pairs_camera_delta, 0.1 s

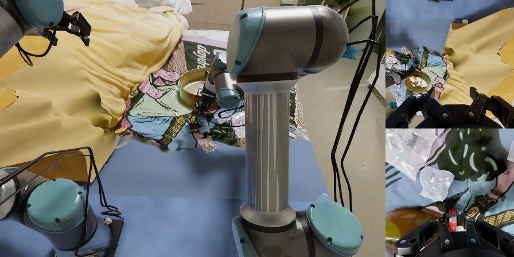R 42 -76 1145, -23 52 82, -73 47 -50, 40. L -338 -239 720, 5 32 95, -100 -3 7, 88. Camera 735, 0 -73 -68

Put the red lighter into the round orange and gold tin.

R: position x=+1 y=+2 z=+1 rotation rx=+0.0 ry=+0.1 rz=+0.1 grip=-40
